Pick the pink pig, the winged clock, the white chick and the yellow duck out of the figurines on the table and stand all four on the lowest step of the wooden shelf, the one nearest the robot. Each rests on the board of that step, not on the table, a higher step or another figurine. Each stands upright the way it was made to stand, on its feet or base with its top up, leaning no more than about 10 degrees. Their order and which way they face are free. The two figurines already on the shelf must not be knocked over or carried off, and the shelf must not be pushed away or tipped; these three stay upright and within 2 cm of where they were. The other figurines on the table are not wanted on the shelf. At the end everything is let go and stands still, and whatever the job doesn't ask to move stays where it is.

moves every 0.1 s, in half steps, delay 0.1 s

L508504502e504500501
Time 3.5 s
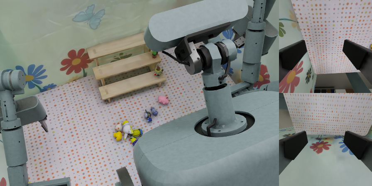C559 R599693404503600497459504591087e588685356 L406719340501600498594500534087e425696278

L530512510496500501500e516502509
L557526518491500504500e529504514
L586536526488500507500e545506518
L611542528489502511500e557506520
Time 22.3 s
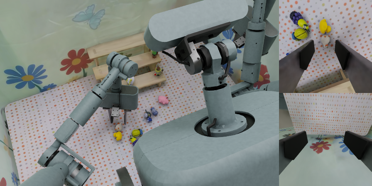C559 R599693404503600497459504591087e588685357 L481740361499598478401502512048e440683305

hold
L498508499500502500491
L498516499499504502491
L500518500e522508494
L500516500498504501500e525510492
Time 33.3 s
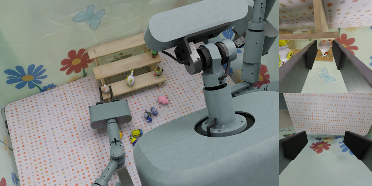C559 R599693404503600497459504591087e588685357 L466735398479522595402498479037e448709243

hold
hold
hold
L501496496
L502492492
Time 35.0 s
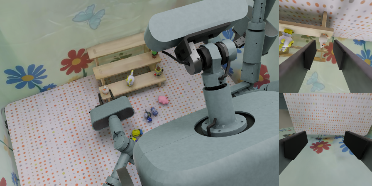C559 R599693404503600497459504591087e588685357 L467730388474548583409516462039e462709240

L504492501482486474500
L504494499482486474500e503494557
L502492499482486474500e485494562
L501488502482486476500
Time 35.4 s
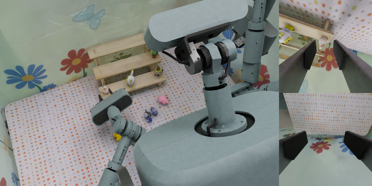C559 R599693404503600497459504591087e588685357 L467730387476565572418526449039e466707251

L503490503482486474500
L502492501482486474500e489488563
L501492498480484474500e471486569
L498490501482486476500
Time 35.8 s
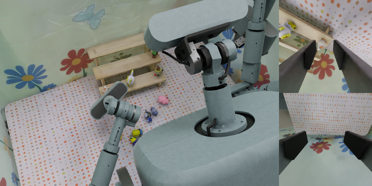C559 R599693404503600497459504591087e588685357 L468729386483580558431532436039e467705263

L501488502482486476500
L502492501482486474500e484480560
L501492502482486474500e465480559
L496492501482486476500
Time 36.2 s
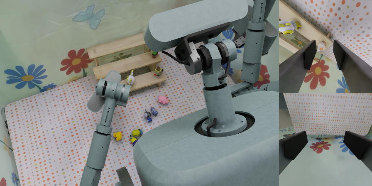C559 R599693404503600497459504591087e588685357 L469727385494590544445534424039e465701275

L499492504489490487500
L501494504e489496511
Le483502502
hold
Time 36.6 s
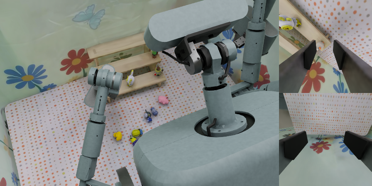C559 R599693404503600497459504591087e588685357 L469727386500593537453533418039e464698281

hold
hold
L500506494499500498500e495502496
L503520480494496490500e488506491
L506536462487490480500e479508486
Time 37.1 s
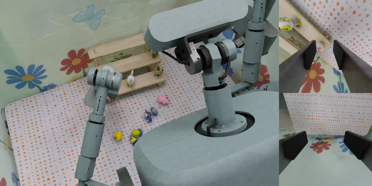C559 R599693404503600497459504591087e588685357 L469727385501593537453533418039e462699281

L506544448481486472500e472510482
L509548436475482468500e467512477
L510546426472478465500e462512473
L511536422471478463500e461514469
